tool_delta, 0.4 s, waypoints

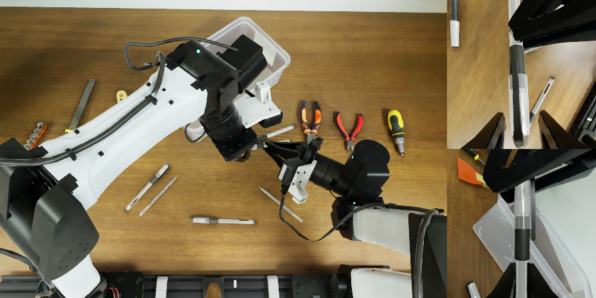R 104 605 235, -86 15 50, 24 -74 63, 10. L 40 580 215, 31 94 -15, 48 -29 -83, 26. Camera 747, 1 93 36, 100 -1 0

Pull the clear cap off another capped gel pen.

R500500500500500500490 L514499496502503497474
